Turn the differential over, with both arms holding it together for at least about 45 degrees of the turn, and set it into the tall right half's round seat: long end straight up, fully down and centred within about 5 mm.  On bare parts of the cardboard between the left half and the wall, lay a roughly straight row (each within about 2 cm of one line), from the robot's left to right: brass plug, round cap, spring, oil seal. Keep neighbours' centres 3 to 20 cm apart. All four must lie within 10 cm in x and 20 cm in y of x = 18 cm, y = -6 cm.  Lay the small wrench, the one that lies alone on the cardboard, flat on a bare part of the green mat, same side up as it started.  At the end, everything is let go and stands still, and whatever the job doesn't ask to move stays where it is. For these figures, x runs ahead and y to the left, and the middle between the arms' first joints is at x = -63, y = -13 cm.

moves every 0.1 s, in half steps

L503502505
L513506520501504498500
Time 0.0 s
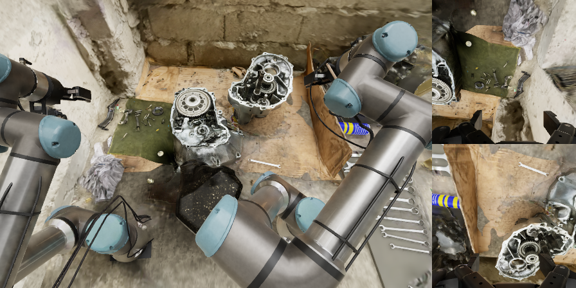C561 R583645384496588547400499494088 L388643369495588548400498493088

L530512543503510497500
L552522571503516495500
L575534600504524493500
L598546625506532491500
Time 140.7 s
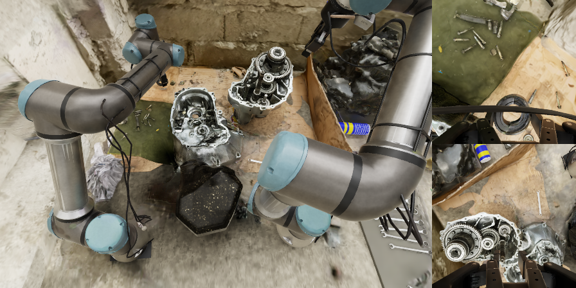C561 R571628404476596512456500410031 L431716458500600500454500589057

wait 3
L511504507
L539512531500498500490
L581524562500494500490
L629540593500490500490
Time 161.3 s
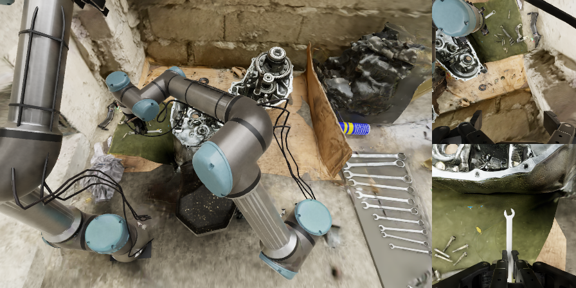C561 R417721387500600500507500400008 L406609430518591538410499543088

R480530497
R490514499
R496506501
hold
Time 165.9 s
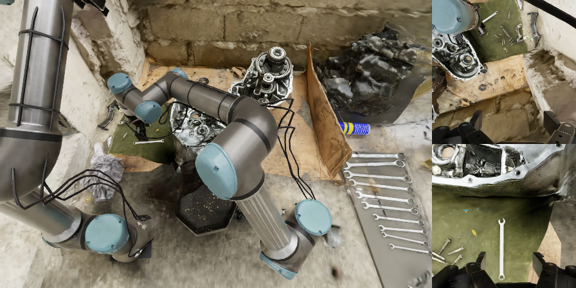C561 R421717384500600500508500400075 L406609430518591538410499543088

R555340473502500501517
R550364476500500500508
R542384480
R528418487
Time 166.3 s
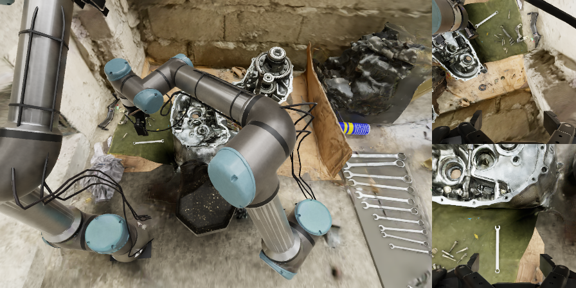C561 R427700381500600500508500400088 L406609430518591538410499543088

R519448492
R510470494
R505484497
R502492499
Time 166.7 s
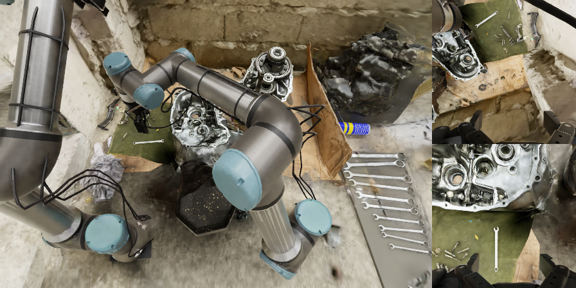C561 R429695380500600500508500400088 L406609430518591538410499543088

hold
hold
R498504501
R498506501
R498506501
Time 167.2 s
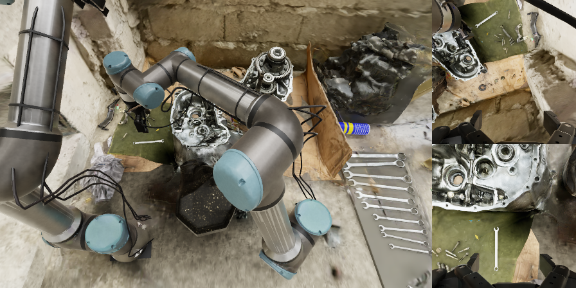C561 R429694380500600500508500400088 L406609430518591538410499543088

R500506500
R500506500
R500504500
hold
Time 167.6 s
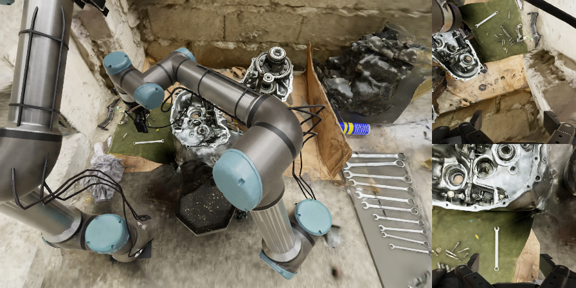C561 R428695381500600500508500400088 L406609430518591538410499543088

hold
hold
hold
hold
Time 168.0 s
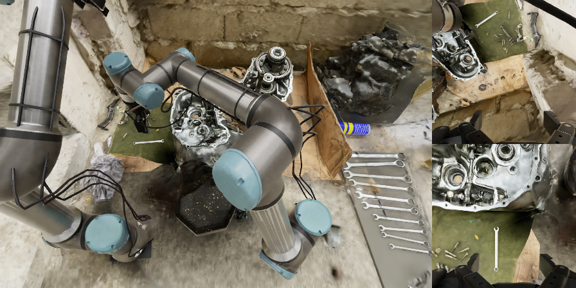C561 R428695381500600500508500400088 L406609430518591538410499543088

hold
hold
hold
hold
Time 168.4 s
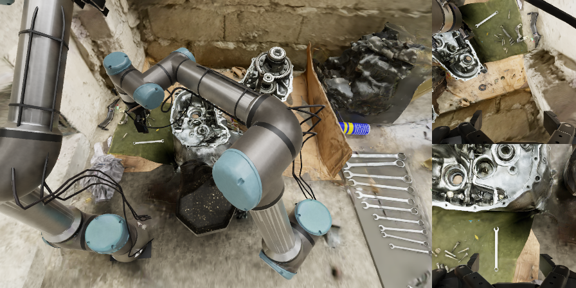C561 R428695381500600500508500400088 L406609430518591538410499543088

hold
hold
hold
hold
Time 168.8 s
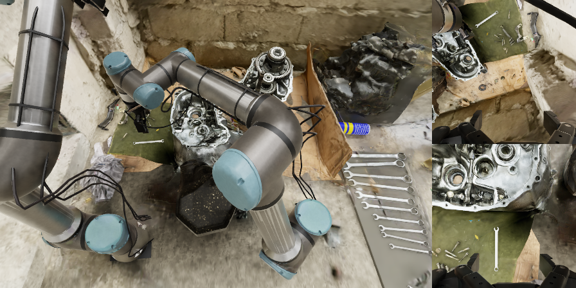C561 R428695381500600500508500400088 L406609430518591538410499543088

done
